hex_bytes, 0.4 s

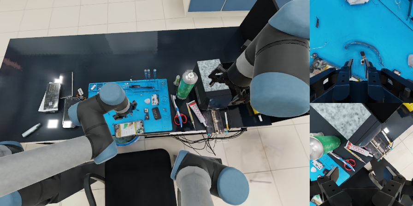R 248 466 199, 0 100 -4, 78 -3 -62, 85. L -142 718 179, 1 100 0, 78 -1 63, 22. Camera 755, 0 95 32, 100 0 0

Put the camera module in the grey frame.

80080080080080080000380281A7FB80480E7E0BBA
